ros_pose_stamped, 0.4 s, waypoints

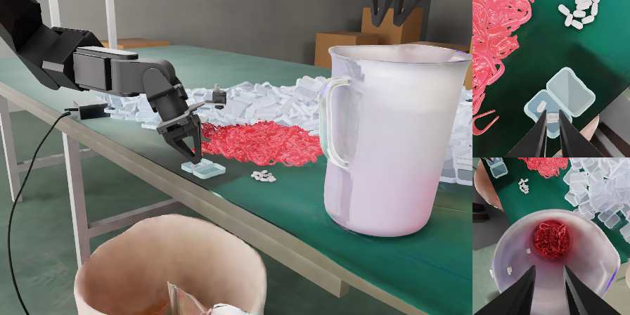R 451 -318 300, 9 24 -97, 94 -34 0, 33. L 344 11 26, 29 -27 -92, -67 -74 1, 13. Camera -161 -726 337, 60 73 -33, 77 -63 1
right_pose: {position: {x: 0.4506, y: -0.3176, z: 0.2995}, orientation: {x: -0.812, y: -0.570, z: -0.104, w: 0.073}}
right_gripper: {position: 0.0326}
left_pose: {position: {x: 0.3435, y: 0.0107, z: 0.0256}, orientation: {x: 0.914, y: -0.351, z: 0.188, w: 0.075}}
left_gripper: {position: 0.0135}

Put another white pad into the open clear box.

right_pose: {position: {x: 0.4506, y: -0.3174, z: 0.2995}, orientation: {x: -0.812, y: -0.570, z: -0.104, w: 0.073}}
right_gripper: {position: 0.0336}
left_pose: {position: {x: 0.3466, y: 0.0110, z: 0.0306}, orientation: {x: 0.914, y: -0.351, z: 0.188, w: 0.075}}
left_gripper: {position: 0.0285}
